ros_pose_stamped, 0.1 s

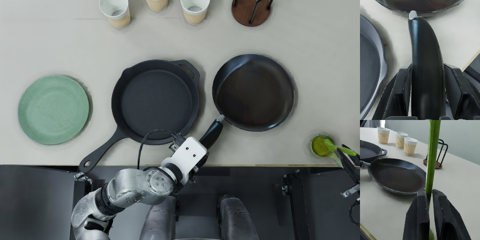R 234 -304 135, 85 52 -8, 53 -82 22, 6. L 247 -15 66, 54 -54 -65, -70 -71 0, 31. Camera 149 8 865, 20 3 -98, 0 -100 -3
right_pose: {position: {x: 0.2344, y: -0.3041, z: 0.1355}, orientation: {x: -0.681, y: -0.278, z: -0.668, w: 0.111}}
right_gripper: {position: 0.0055}
left_pose: {position: {x: 0.2470, y: -0.0151, z: 0.0661}, orientation: {x: 0.840, y: -0.346, z: 0.385, w: 0.161}}
left_gripper: {position: 0.0310}

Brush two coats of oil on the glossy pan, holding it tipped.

right_pose: {position: {x: 0.2312, y: -0.2975, z: 0.1185}, orientation: {x: -0.685, y: -0.282, z: -0.662, w: 0.113}}
right_gripper: {position: 0.0000}
left_pose: {position: {x: 0.2467, y: -0.0153, z: 0.0660}, orientation: {x: 0.840, y: -0.346, z: 0.385, w: 0.161}}
left_gripper: {position: 0.0000}
